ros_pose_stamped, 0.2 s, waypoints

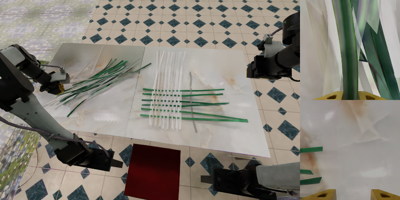R 362 -319 185, 35 0 -94, 1 -100 0, 24. L 290 554 41, 0 -22 -98, -90 -41 10, 8. Camera -17 -9 619, 46 14 -88, 15 -99 -7
right_pose: {position: {x: 0.3624, y: -0.3192, z: 0.1851}, orientation: {x: -0.984, y: -0.003, z: -0.177, w: 0.001}}
right_gripper: {position: 0.0236}
left_pose: {position: {x: 0.2902, y: 0.5538, z: 0.0410}, orientation: {x: 0.839, y: -0.533, z: 0.057, w: 0.095}}
left_gripper: {position: 0.0085}

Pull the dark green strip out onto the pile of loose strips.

right_pose: {position: {x: 0.3624, y: -0.3191, z: 0.1850}, orientation: {x: -0.984, y: -0.003, z: -0.177, w: 0.001}}
right_gripper: {position: 0.0243}
left_pose: {position: {x: 0.2902, y: 0.5538, z: 0.0410}, orientation: {x: 0.839, y: -0.532, z: 0.057, w: 0.095}}
left_gripper: {position: 0.0304}
